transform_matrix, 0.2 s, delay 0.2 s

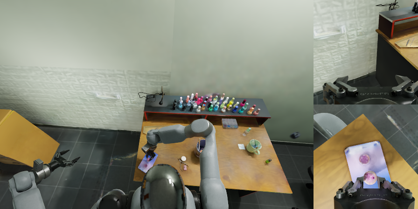R 341 106 49, -18 19 -96, 70 71 1, 29. L 307 589 284, 73 -39 -57, -47 -88 0, 102. Camera -69 2 1272, 62 2 -78, 0 -100 -3
right matrix: -0.687 0.703 -0.183 0.341 0.677 0.711 0.189 0.106 0.263 0.006 -0.965 0.049; gripper: 0.029
left matrix: 0.503 -0.470 0.725 0.307 -0.266 -0.883 -0.388 0.589 0.822 0.003 -0.569 0.284; gripper: 0.102

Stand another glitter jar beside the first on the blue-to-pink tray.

right matrix: -0.675 0.713 -0.192 0.339 0.684 0.702 0.198 0.108 0.276 0.003 -0.961 0.036; gripper: 0.000
